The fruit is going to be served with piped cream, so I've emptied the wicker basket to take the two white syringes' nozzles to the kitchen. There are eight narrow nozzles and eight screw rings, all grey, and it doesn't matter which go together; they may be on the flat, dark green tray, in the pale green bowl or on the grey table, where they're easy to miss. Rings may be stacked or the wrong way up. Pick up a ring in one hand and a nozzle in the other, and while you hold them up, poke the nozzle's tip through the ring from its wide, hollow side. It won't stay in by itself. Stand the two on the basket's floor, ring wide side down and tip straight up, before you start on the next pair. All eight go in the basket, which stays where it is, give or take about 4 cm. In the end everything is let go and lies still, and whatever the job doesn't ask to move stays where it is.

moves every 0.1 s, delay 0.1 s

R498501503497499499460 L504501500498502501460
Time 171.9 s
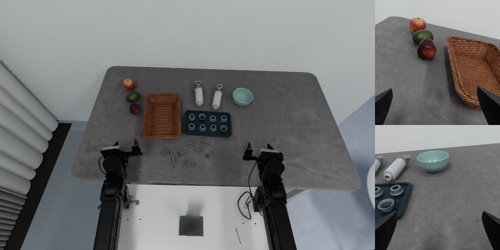C557 R586709358504526597599511493088 L432708361500523597598480504088

R495501506494498499460 L507501500495503502460
R486499519484495496474 L522503499486510506468
R477496532476492493493 L534504498478516510487
R471496542470488490500 L544507497473521515495
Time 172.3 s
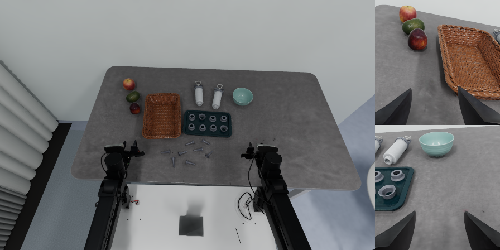C557 R582713362500544590600507497050 L438709361509535593598483496045

R469499544466486489500 L547509497470524518500
R468506542462484488500 L548510496470527520500
R468510538459483488500 L547510495471528521500
R467511535458482488500 L548510494472531522500
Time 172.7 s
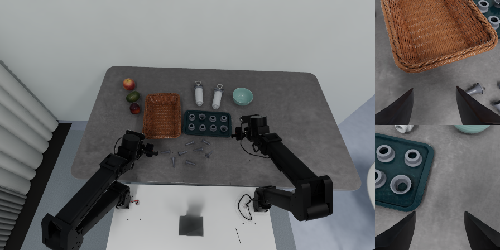C557 R571712381495579561599495514050 L458712360525570567594498467042

R467511532457481488500 L548510494472533523500
R471511525461483490500 L547510492473534524500
R476511519463484491500 L547510491474535524500
R486507505474490494500 L540510490476533523500
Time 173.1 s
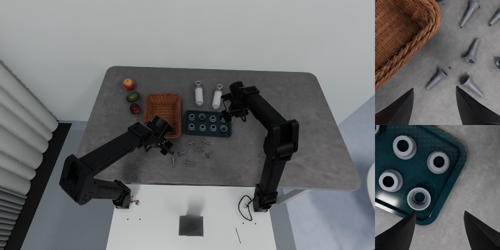C557 R559714399498599516592495538050 L478715359520594528572506430042

R494506494484494496500 L534509490478530521500
R498501492492497498500 L518506491485520515500
R499502496496499499500 L506504492491511509500
R499504496497500500500 L499501495496505505500
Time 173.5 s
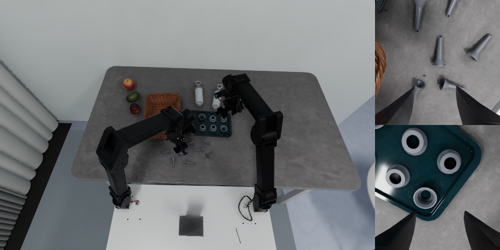C557 R556715400502600500589498545050 L491717357504600504545502411042

R499504497 L499502497498503502500
R499504497 L497502498
R499504497 L497502499
R499503497 L497502499
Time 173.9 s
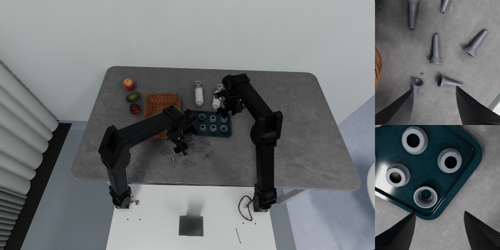C557 R556715400502600499589499545050 L491717357502600502542501409042

R499502498 L498503498
L498502498
L498502499
hold
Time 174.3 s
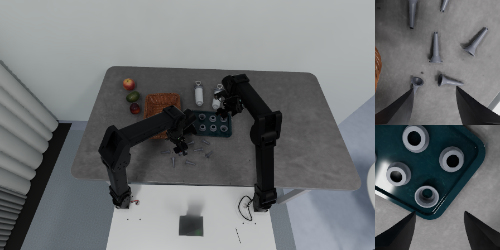C557 R556716399502600498589499545050 L490717357501600501542501409042

hold
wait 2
R499507507 L501514500
R499515514 L503529500
R498530527 L507548502500500500500
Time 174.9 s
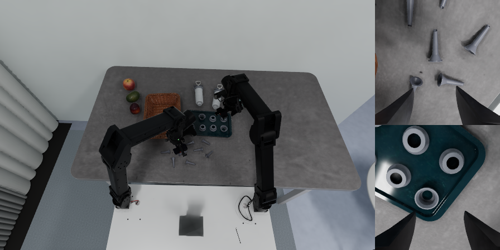C557 R555717400502600497589500545050 L490721356500600500542500409042

R498540537 L510560505
R499536527500499500500 L508542505
R501526512 L506518505
R501515504 L505501504502499498500
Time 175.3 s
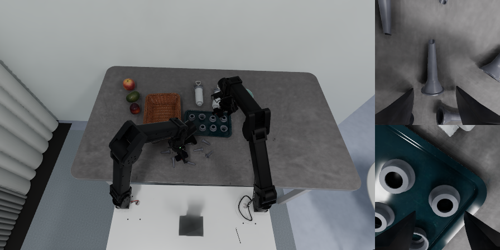C557 R555731410502600496589500545050 L491738356499600499541499409042

R500514503 L503500502
R500510501
R500505501
R500502501 L502499501
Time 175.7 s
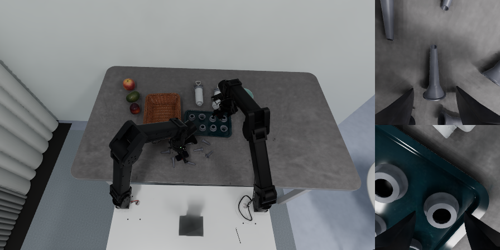C557 R555735411502600497589500545050 L491739357500600500541500409042

L502499501
L502499501
hold
hold
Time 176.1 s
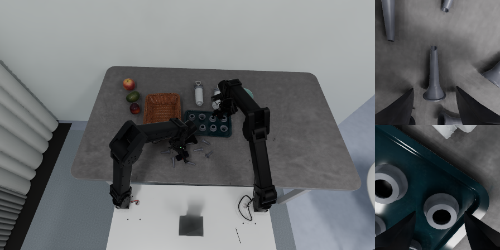C557 R555735411502600497589500545050 L492738357500600500542500409042

hold
R500501500500500500460 L500500500500500500460
R500501501500500500460 L500500500500500500460
R500500501500500500465 L500500500500500500472
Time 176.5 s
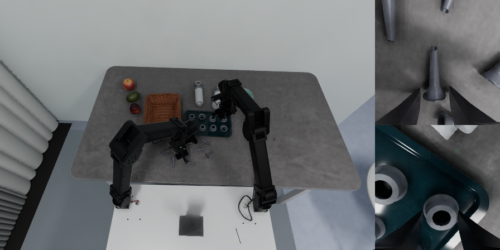C557 R555735411502600497589500545034 L492738357500600500542500409024

R500500501499500500470 L500500500500500500480
R500500501499500500470 L500500500500500500480
R500500500500500500470 L500500500500500500480
R500498499 L500498500
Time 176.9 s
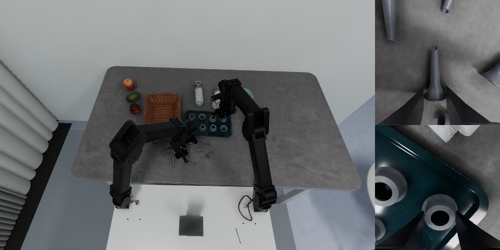C557 R555735411502600497589500546032 L492738357500600500542500409020

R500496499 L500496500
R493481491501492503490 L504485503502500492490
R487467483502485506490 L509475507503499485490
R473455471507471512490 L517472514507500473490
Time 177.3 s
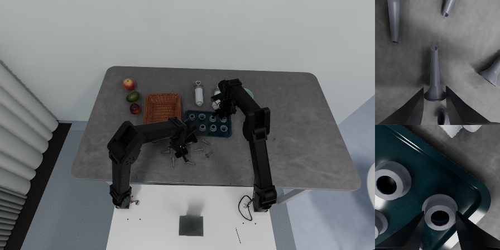C557 R554732409500600497587501550032 L493735358506600502543499410020

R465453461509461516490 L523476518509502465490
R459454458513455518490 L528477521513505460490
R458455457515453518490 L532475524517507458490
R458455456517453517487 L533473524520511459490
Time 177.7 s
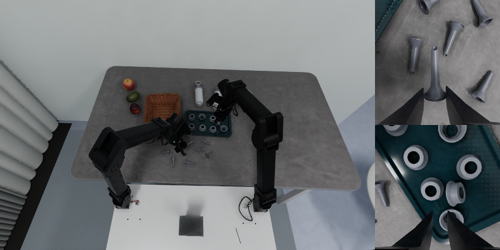C557 R541716394481598504553507584007 L500727364547588512540491409020

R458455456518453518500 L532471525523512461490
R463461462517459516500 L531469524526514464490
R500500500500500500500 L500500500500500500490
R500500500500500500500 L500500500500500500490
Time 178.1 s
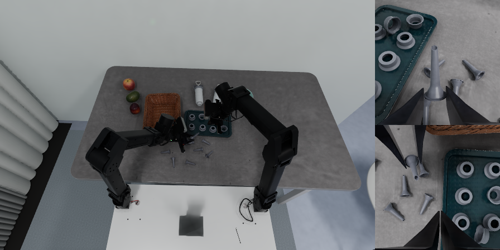C557 R527702380460592506506496600000 L510720371579557520527496404020

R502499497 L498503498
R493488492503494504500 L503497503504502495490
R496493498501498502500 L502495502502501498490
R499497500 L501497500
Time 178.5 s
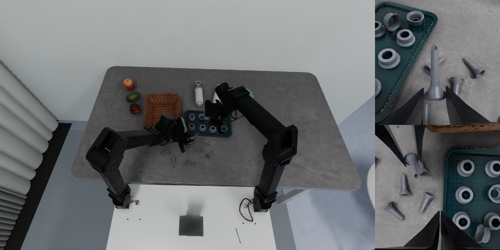C557 R528703380461592506506496600000 L509721371579559520527496404020

R499497500 L501498500
R500500502501498499540 L501498500
R502504505502495497540 L501498500
R510520515504485487538 L501498500
R518533524505475477518
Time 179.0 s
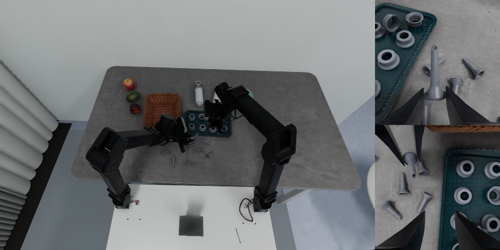C557 R528704382464593505500494600036 L510721371579558519527496404020

R523540528504468472506
R524540527502465472500
R518527517501474480500
R512515508499484488500
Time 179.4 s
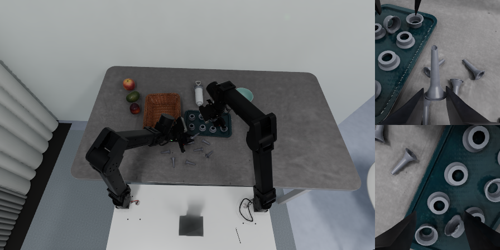C557 R535719393492600501463496593048 L510720371579558520527496404020

R506503503499492495500
R503501500499497497500
R503500498
R503500498
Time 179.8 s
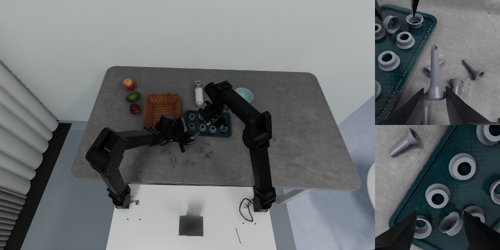C557 R537721394499600500453499588048 L510720371579558520527496404020

R502501498
R502501498
R501501498
R501500499
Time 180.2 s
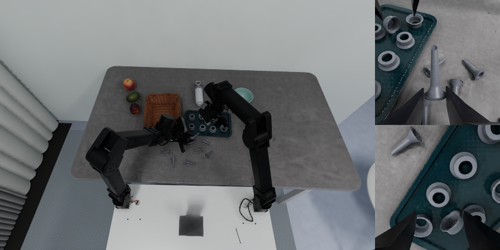C557 R537721394500600500453500588048 L510720371579558520527496404020

hold
hold
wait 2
R500510501
R499520501
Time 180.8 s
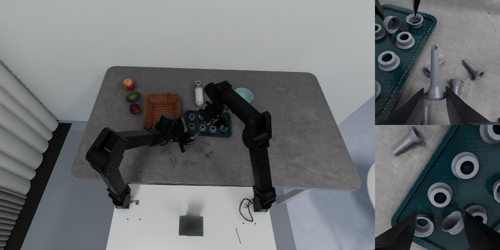C557 R537721394500600499453500588048 L510720371579558520527496404020

R499530501
R498535502
R498525503
R498512503
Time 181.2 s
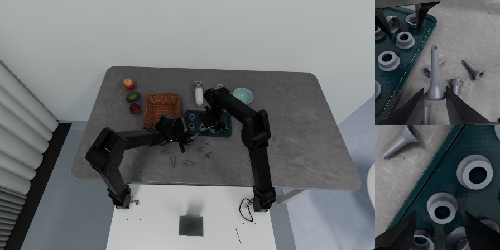C557 R537732394501600498453502588048 L510720371579558520527496404020

R499503502
hold
hold
hold
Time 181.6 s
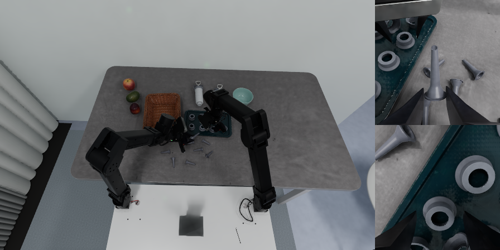C557 R537734394500600499453501588048 L510720371579558520527496404020

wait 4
R501501501
R502502501
R503503502
R503503502
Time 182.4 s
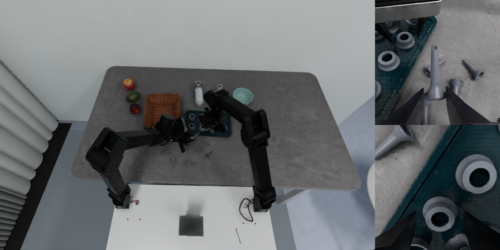C557 R537734394500600500454501589048 L510720371579558520527496404020

R502502501
R501502500
hold
hold
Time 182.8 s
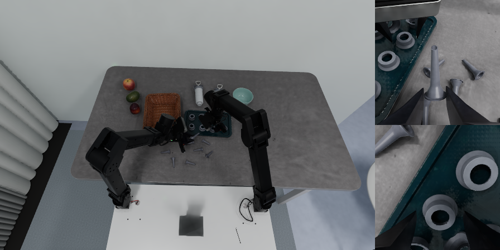C557 R538735395500600500454500589048 L510720371579558520527496404020

hold
R500501500500499500460
R500501500500500500460
R500501500500500500466
R500501500500500500470
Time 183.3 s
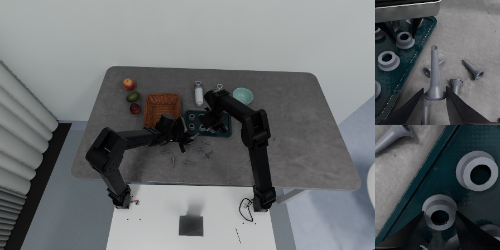C557 R538735395500600500453500588032 L510720371579558520527496404020

R500501500500500500470
R500501500500500500470
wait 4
R500495499
R500489499
R496469495500503504490
R492450490501505508490
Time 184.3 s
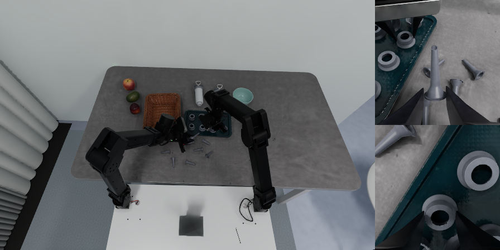C557 R538733394500600499454501589032 L510720371579558520527496404020

R480432478502511519490 L500497500
R472426467501515528490 L500494500
R467433460498516533490 L505485505506503493490
R466441460497516534490 L511478510512506486490
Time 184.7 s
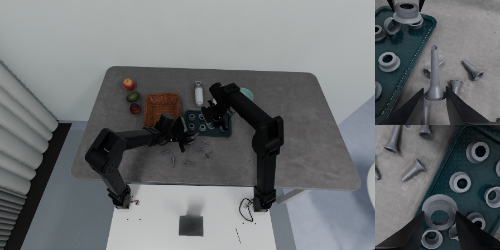C557 R532710386477597503467489594032 L510719371580557520526497404020

R472457471497512526490 L516480515519510480490
R477467481497508520490 L519486516523512478490
R487481491499504511490 L513491511517508485490
R493489496500502506490 L506491505510504492490
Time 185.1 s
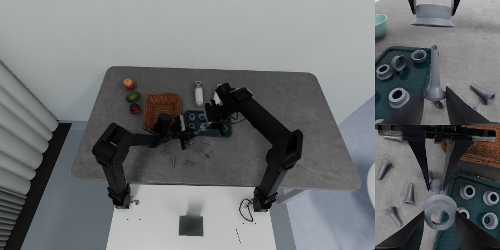C557 R524697375451587505484485598032 L515714376592533519517511402020

R496492500 L502495502504501497490
R497493500
R497493500 L499502500
R497493500
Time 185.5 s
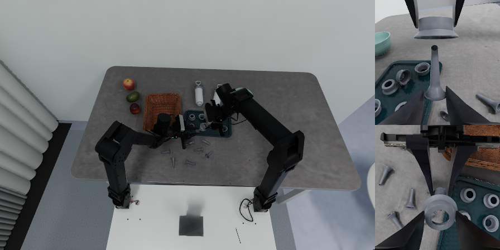C557 R523696375449586505486485598032 L517712376594527519515516402020

R498494500
R498496500
R499497500
R499498501
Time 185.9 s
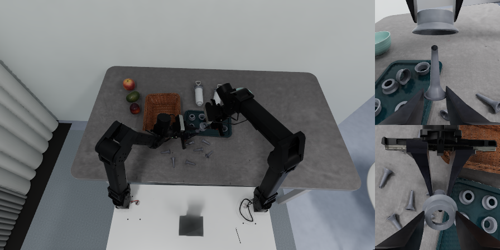C557 R522695375448585506486485598032 L517712376594527519515516402020

hold
hold
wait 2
L501497500
L501494499
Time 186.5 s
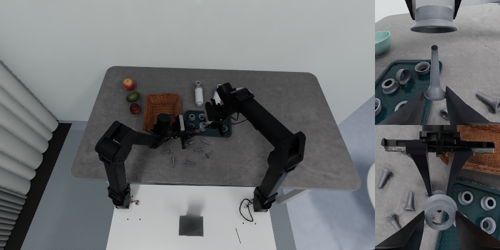C557 R522694375447585506486484598032 L516712376594527519515516402020

L502488499
L504483500
L507480500
L510479500
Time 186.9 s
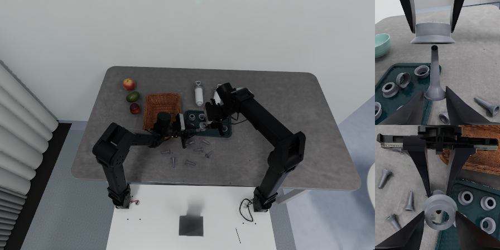C557 R522694375447585506486484598032 L517708376594527519515516402020

L511479499
L510479499
L507485500
L504491501
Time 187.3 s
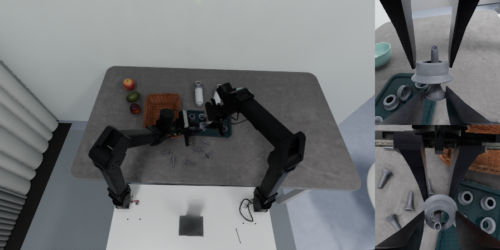C557 R522694375447585506486484598032 L521701375594527519514516402020

L501497501
L501496501
L501496502
L501496502
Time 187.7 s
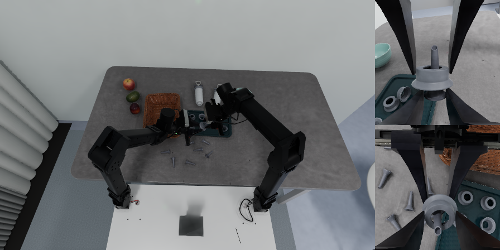C557 R522694375447585506486484598032 L521701375594528519515516402020

L501496502
L501497501
hold
hold
hold
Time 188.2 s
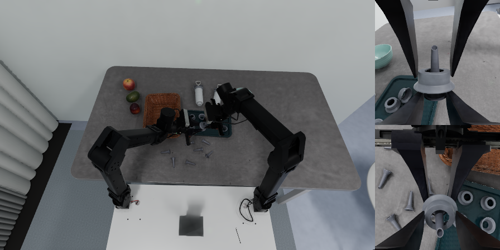C557 R522694375447585506486484598032 L521700375594527519515516402020

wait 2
R500500500500500500514
R500500500500500500510
R500498499498499506508
R500496499497497512500
R500493497495496519500
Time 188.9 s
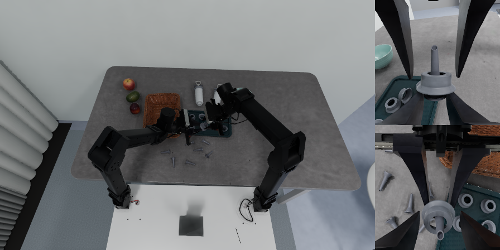C557 R522694375443582504486485598041 L521700375594527519515516403020

R499490496496495524500
R498488496497495527500
R498488497498495528500
R498490497499496522500
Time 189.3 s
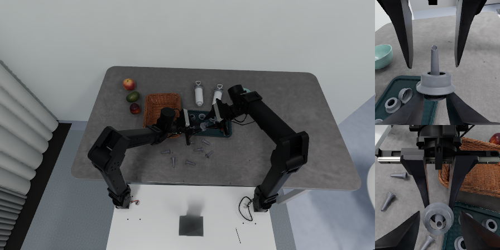C557 R523691375421562498487486598041 L521700375594527519515516403020

R499492497500497515500
R499495498501499508500
R500498498501500503500
R500499498
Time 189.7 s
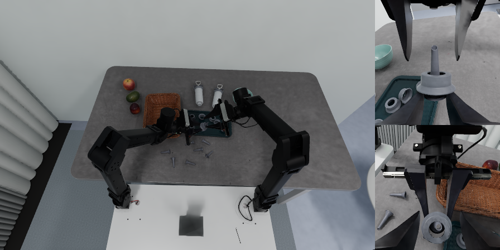C557 R522689374412547496487483598041 L521700375594527519515516403020

R500500498
R500501498
R500501498
hold
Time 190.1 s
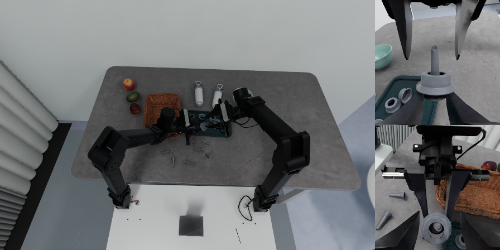C557 R522689374412547497487483598041 L521700375594527519515516403020

hold
hold
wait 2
R501500500499500500460
R501500500499500500460
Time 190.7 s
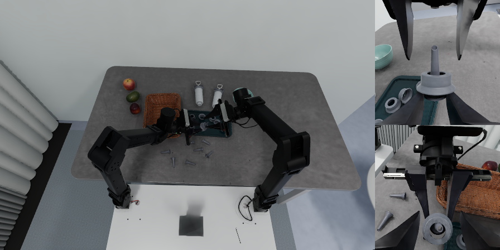C557 R522689374412547496487483598034 L521700375594527519515516403020

R500500500500500500474
R500500501500500500494
hold
hold
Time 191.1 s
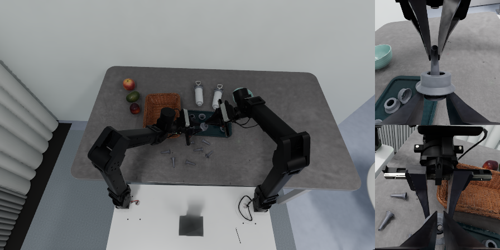C557 R522689374412547496487484598005 L522700375594527519515516402020

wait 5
L500500500500500499514
L500500500500500499514
L500500500501500500512
L500503499
L500503499
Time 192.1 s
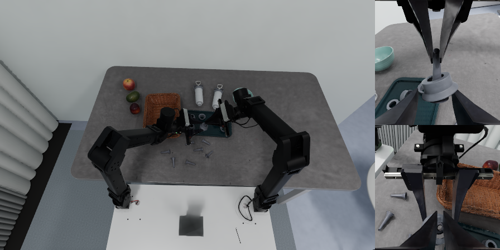C557 R522689374412547496487484598005 L522699376594526520516517403033

L500502499
L500502499
hold
hold
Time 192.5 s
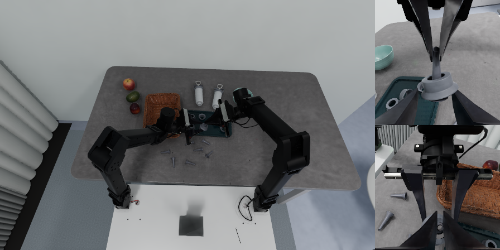C557 R522689374412547496487484598005 L522699375594527520516516403033

L500500499
L499500499
R501495500 L490499497
R501491500499500499497 L482498495501500501500
R487494503495502492497 L467501485506501508500
R474501505491505486497 L457506475511501515500
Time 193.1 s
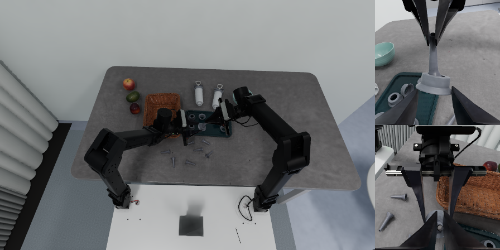C557 R522687374412548496487485598005 L516700374593529521516518403033

R455516509489511479497 L454512466515504524500
R445526513488516476497 L455519463518506531500
R438531517490520478497 L455523460519511536500
R439531519492524480497 L455524459518515539500
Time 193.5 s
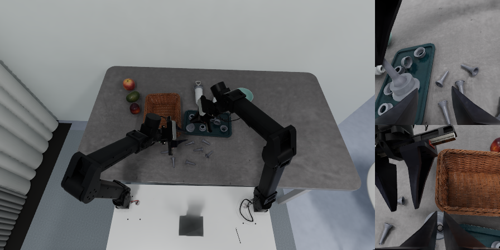C557 R503693377426567497496500600005 L500702362583550525503541409033

R439530520496527484497 L456523458516520540500
R438529520498529487497 L455520459515524540500
R438530521501530492497 L460517464512524535500
R439532521503531495497 L465514469508523530500
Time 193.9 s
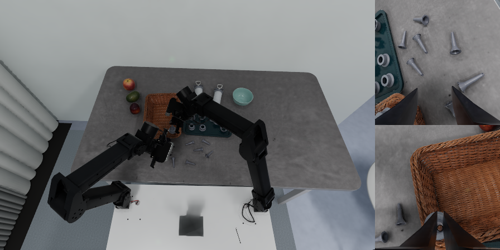C557 R479705383443581512525504597005 L484710347557580522458550424033

R453533519503525499497 L479507481504515518500
R465533516503520501497 L489502490502508509500
R482520512503512501497 L497498497501503502500
R494507511503508501497 L500497499
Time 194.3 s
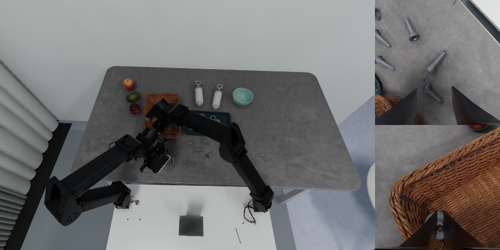C557 R462718386451583526549501587005 L476714341541589518436542436033

R498498508503504502497 L501497499
R498497506503502502497 L501497499
R499498504 L500497499
R499497504 L500498499
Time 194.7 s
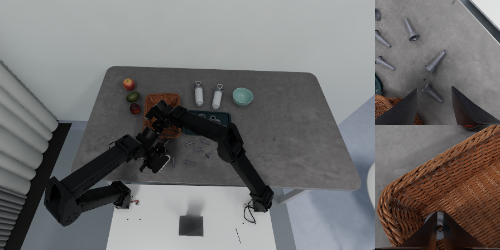C557 R462720388452583529553500585005 L476713341541589518435543437033

R499496504
R499497503
R499498502
hold
